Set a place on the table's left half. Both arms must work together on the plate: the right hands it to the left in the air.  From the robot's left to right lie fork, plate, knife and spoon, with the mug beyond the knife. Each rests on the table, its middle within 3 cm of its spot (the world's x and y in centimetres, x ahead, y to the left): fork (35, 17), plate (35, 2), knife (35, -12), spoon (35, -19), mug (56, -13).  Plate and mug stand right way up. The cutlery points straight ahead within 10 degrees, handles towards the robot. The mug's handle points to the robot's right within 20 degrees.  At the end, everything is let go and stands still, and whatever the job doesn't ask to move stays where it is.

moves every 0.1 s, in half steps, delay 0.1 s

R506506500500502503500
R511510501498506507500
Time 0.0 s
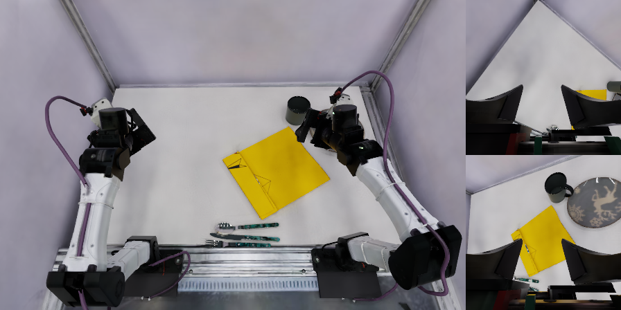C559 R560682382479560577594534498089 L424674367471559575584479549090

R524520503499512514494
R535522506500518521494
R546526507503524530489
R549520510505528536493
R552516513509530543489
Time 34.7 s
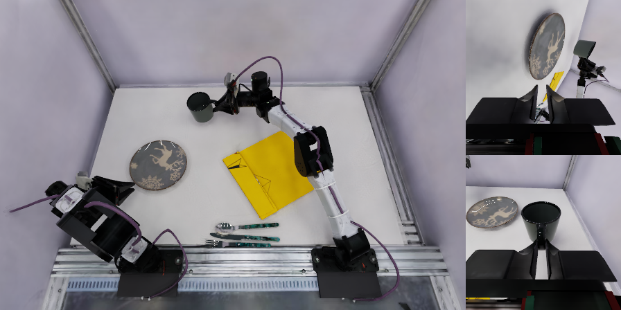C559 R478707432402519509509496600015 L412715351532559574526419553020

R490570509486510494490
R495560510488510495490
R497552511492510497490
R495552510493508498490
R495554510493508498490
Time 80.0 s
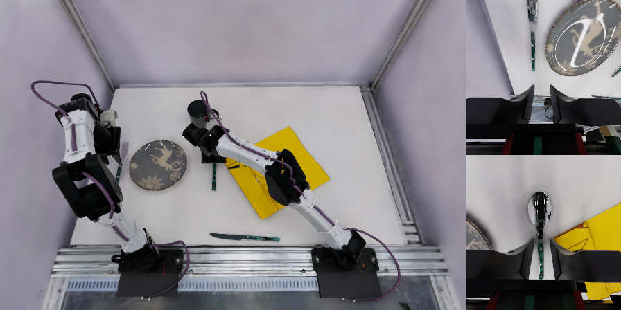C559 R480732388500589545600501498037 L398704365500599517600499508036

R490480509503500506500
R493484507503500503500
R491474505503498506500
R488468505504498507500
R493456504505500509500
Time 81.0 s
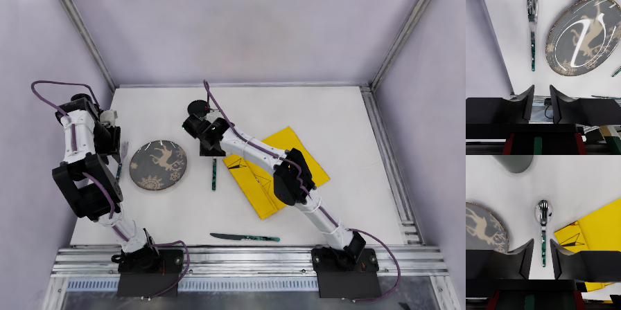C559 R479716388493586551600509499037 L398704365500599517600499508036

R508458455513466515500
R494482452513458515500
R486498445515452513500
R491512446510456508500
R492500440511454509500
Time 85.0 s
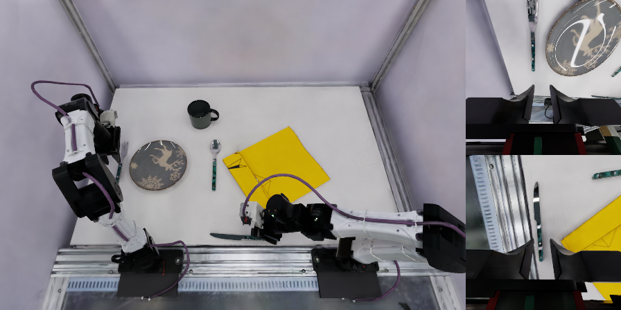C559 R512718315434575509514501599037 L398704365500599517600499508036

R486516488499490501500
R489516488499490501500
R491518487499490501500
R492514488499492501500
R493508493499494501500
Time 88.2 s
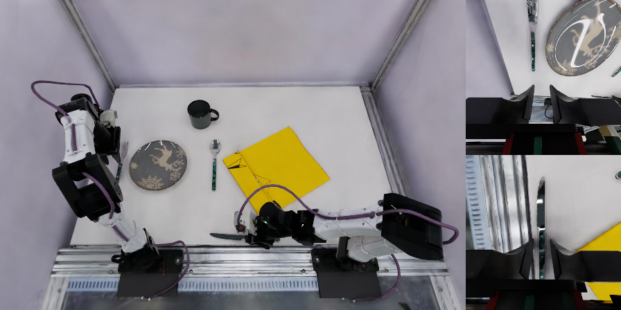C559 R507731313432573504508502600037 L398704365500599517600499508036

R504506499
R506506500
R506506500
R507506499
R506504500
R506504500499502496463
R506504500499502496463
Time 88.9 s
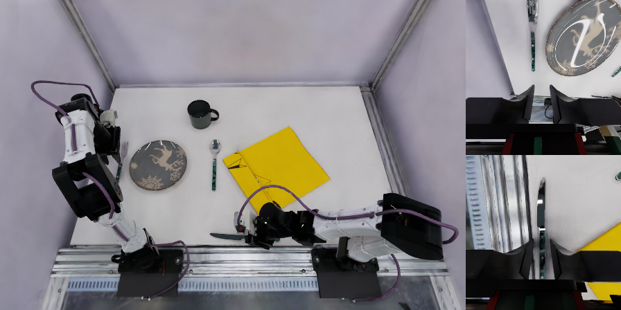C559 R506731313431573504508502600031 L398704365500599517600499508036

R506504500499502496475
R506504500499502496489
R506504500499502496488
R506504500499502496488
R503498500500502500490
R501492501
R499482501503500506490
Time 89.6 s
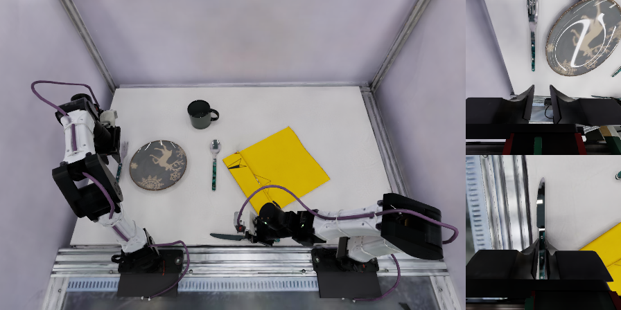C559 R506731313431573505509502600013 L398704365500599517600499508036

R496474504502500509490
R490460504505500514490
R483448505505498520490
R476430506507498529490
R466414507510498534490
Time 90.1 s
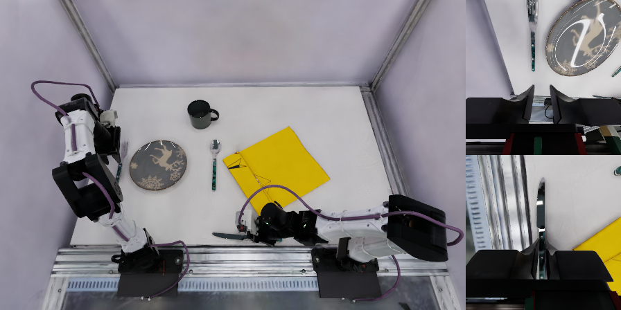C559 R508730313432573506510501599013 L398704365500599517600499508036

R454408523509508537490
R443406538508518539490
R429424559504532531490
R414426578501542531490
R399430594500550530490
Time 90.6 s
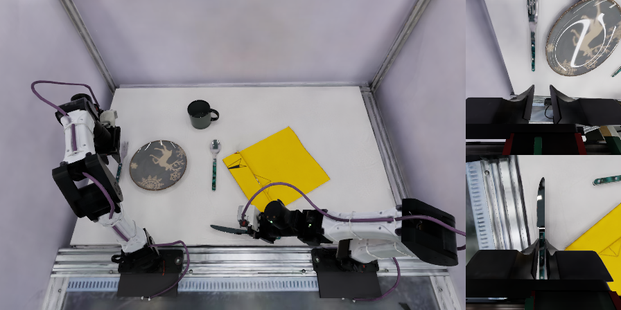C559 R506724316429569514518500598013 L398704365500599517600499508036

R397432601500554530490
R400432607500558530490
R402430610501560531490
R404432608500560530490
R408436610501562528490
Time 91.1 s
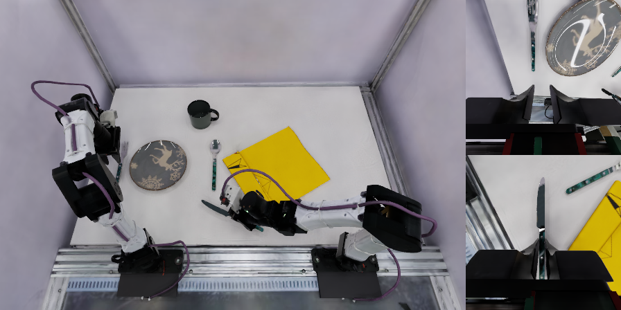C559 R495724330437570533547502588013 L398704365500599517600499508036

R412440609499562525490
R420448608499562523490
R427452607498562518490
R432456607496562517490
R437458606498562515490
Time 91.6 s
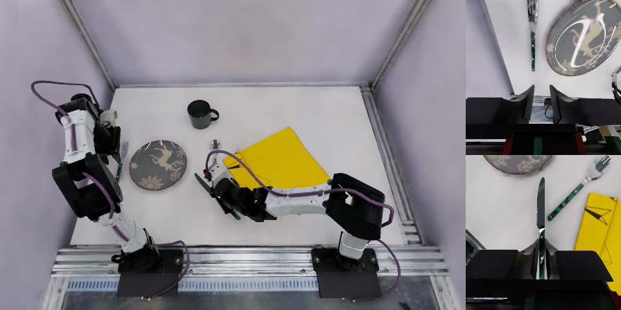C559 R482722346449569551574506567013 L398704365500599517600499508036

R439460606496562514490
R442464603496564514490
R445466603495564512490
R451468601495564510490
R455470600494562508490
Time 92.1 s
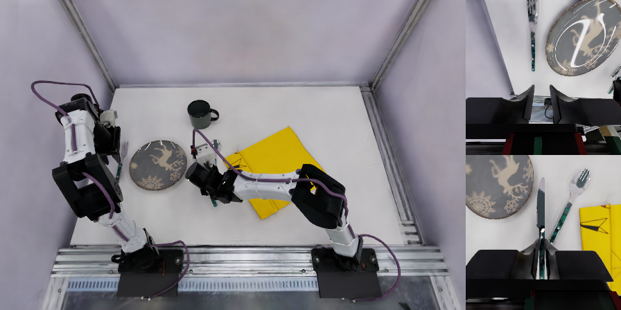C559 R470721362468571562592509537013 L398704365500599517600499508036

R464474592495558507490
R475480582497554506490
R491498565497544503490
R499510550500536503490
R510506534501524501490
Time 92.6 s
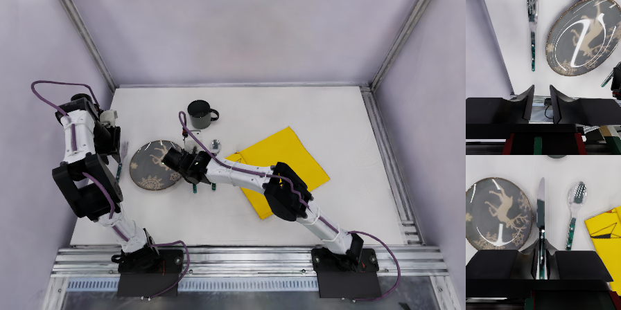C559 R461722374486574565599511509013 L398704365500599517600499508036

R508504530504518504490
R501494531507512507490
R493488534509510513490
R491486535509508513490
R491490535511506512490
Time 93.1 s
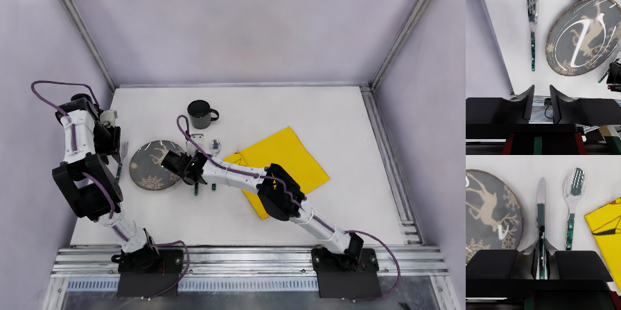C559 R463728374493577564600508502013 L398704365500599517600499508036

R491496532509506510490
R491500532509506510490
R491500532509506510490
R491502532509506510490
R491500529508506512490
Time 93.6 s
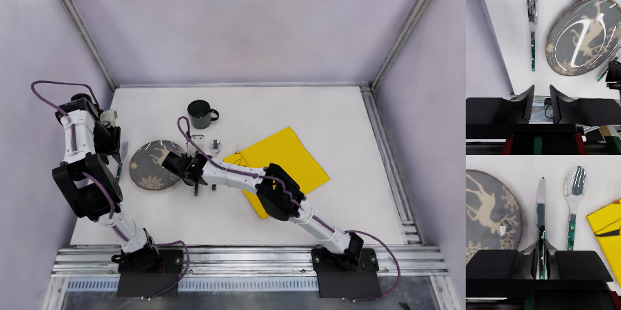C559 R463730375493576565600508501013 L398704365500599517600499508036

R493498528507504510490
R494496527505504509490
R495494524505504509490
R495494524505504509490
R495494524505504509490
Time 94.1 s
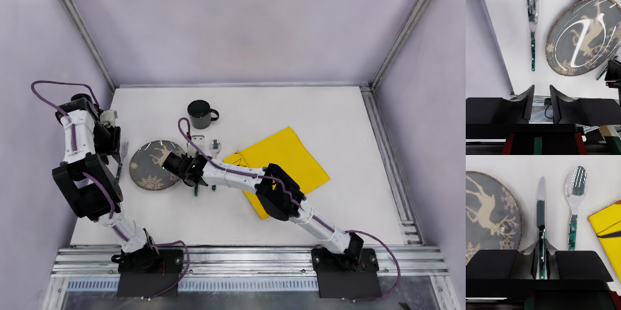C559 R463731375492575566600509501013 L398704365500599517600499508036

R496494522504504507490
R498494518503502506490
R497494511
R494494503
R493496495
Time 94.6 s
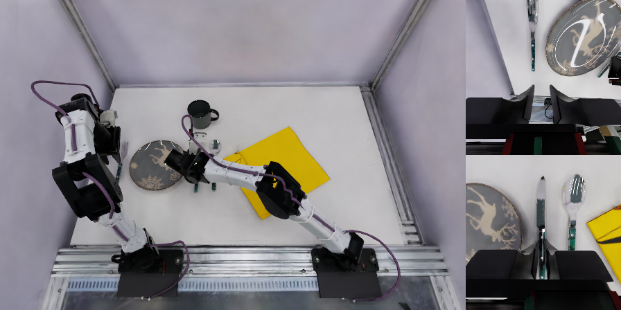C559 R463731379492574567599512499013 L398704365500599517600499508036

R495496494
R495496494
R495496494
R497496494
R497496497
R499496499
R499496499
R500496500
R500496500
R500496500
R499496499
R499496499
R499496499
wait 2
R500496500500500500525
R500496500500500500525
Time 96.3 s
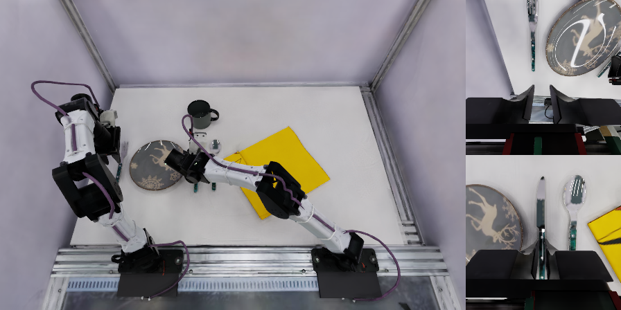C559 R463731379491573567599513499012 L398704365500599517600499508036

R500496500500500500524
hold
hold
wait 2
R500494500
R497488503501500501500
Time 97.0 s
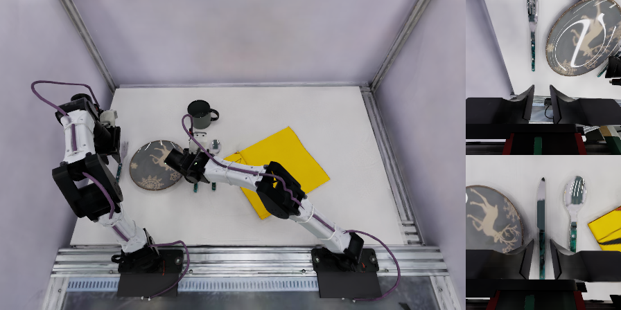C559 R463731379491573567599513499037 L398704365500599517600499508036

R493478504
R490472507504500507500
R487460506505500509500
R490456507507500510500
R487436506506500513500
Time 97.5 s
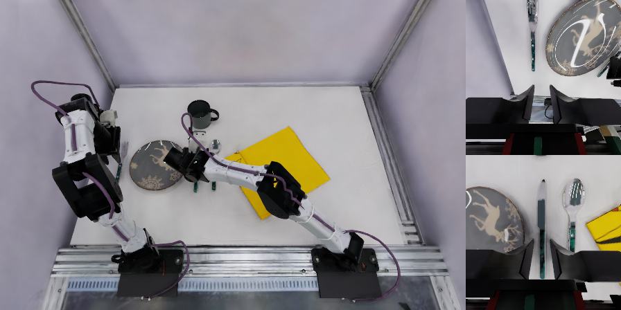C559 R463729379491573567599513499037 L398704365500599517600499508036

R488418508509500516500
R491384508512500522500
R494354508513498526500
R531346502513496520500
R568358495509490510500
R590398489506488500500
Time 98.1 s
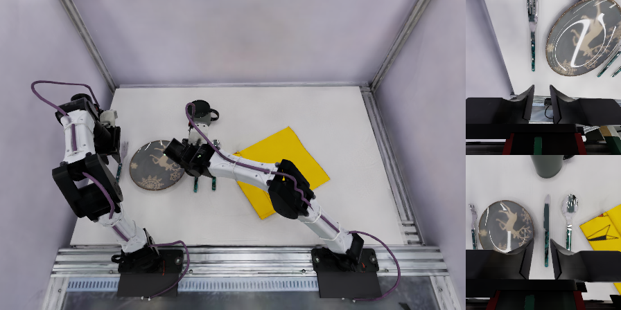C559 R464713378485570570598520501037 L398704365500599517600499508036

R591424499504488496500
R586444506503488494500
R559470506502490496500
R558472501502490496500
R561466499502488496500
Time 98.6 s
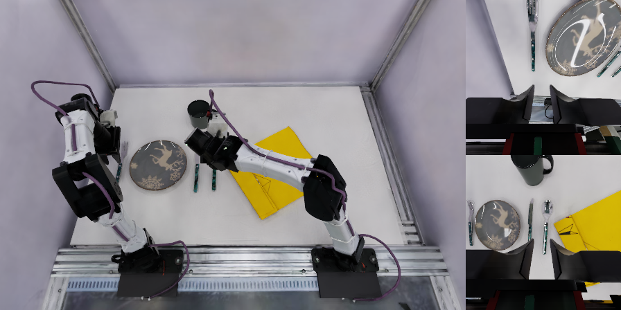C559 R481701376485571568599515506037 L398704365500599517600499508036

R577462495502488493500
R559458500503490497500
R564456502504490496500
R570464496502490493500
R581476491499488487500
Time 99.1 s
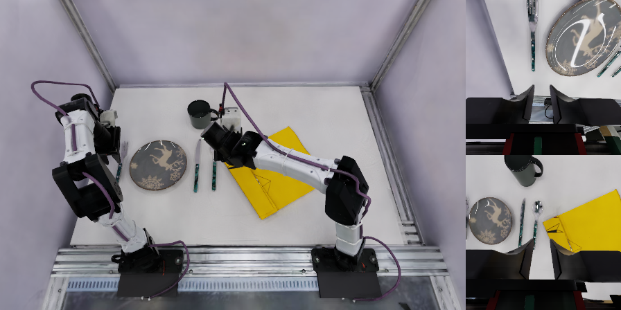C559 R493695375484572567599511511037 L398704365500599517600499508036

R565478495500490492500
R558478496502492493500
R550484495502492493500
R548490494499492493500
R545490497499492493500
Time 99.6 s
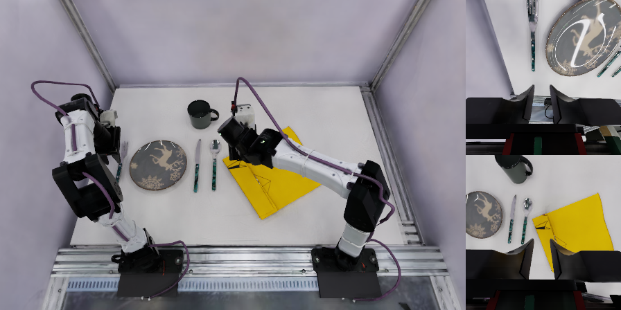C559 R504690374485573566599506516037 L398704365500599517600499508036

R538490498500494494500
R533492497500494494500
R527496497499496496500
R527498497
R528498499500496497500
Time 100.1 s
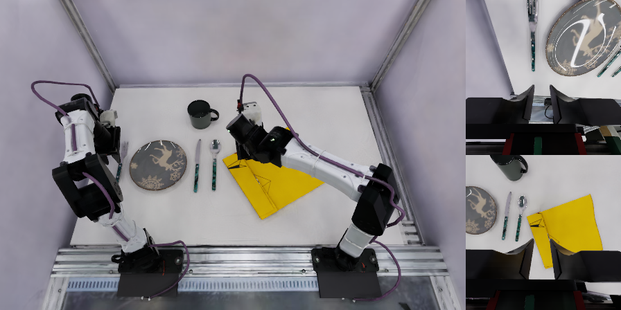C559 R509688374486575565598503518037 L398704365500599517600499508036

R528496499
R524494500
R517496501
R510500502
R507504502
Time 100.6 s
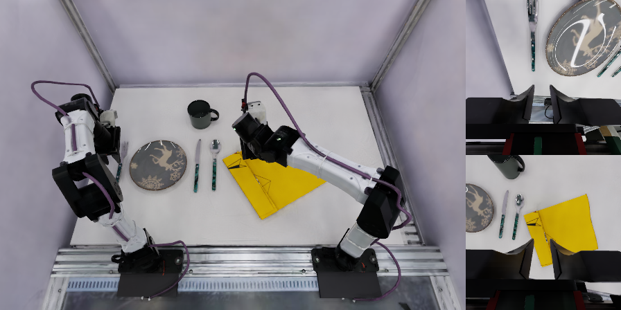C559 R512687373486575565598502520037 L398704365500599517600499508036

R507504502
R507504502
R506500503
R500494506
R495492507
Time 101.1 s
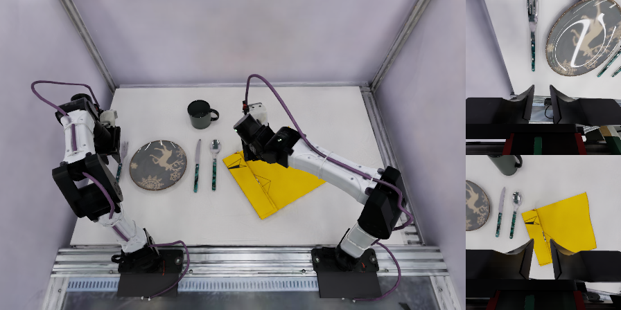C559 R514688373487576564598500520037 L398704365500599517600499508036

R494494505
R496496504
hold
hold
hold
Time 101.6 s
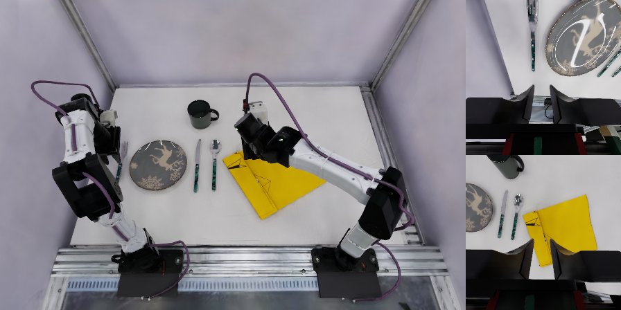C559 R513687373485574565598502520037 L398704365500599517600499508036

hold
hold
hold
hold
hold
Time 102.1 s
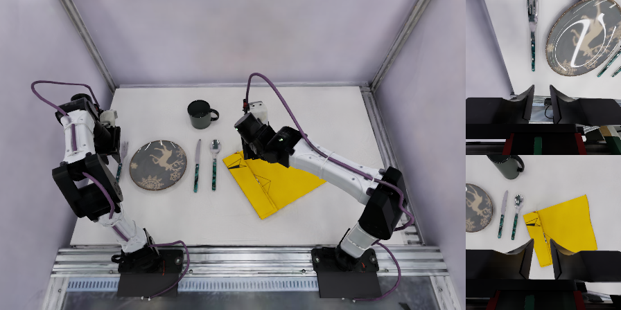C559 R513687373485574565598502520037 L398704365500599517600499508036

hold
hold
hold
hold
hold
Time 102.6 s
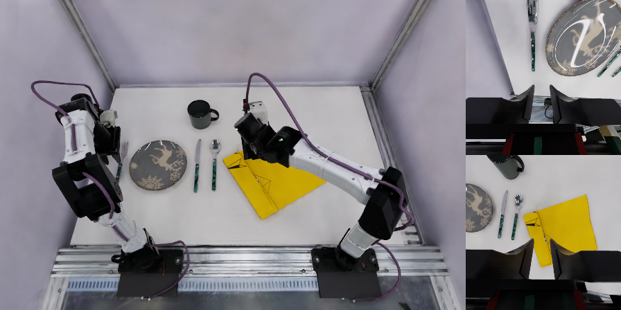C559 R513687373485574565598502520037 L398704365500599517600499508036

hold
hold
hold
hold
hold
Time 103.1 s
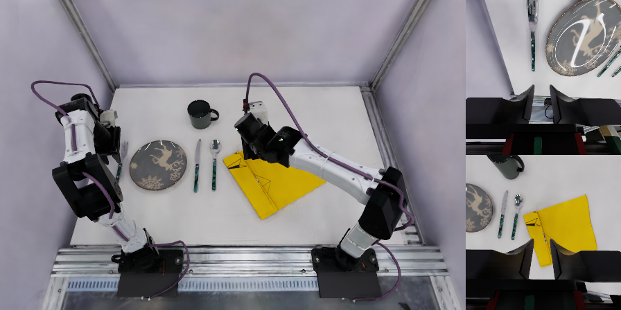C559 R513687373485574565598502520037 L398704365500599517600499508036

done
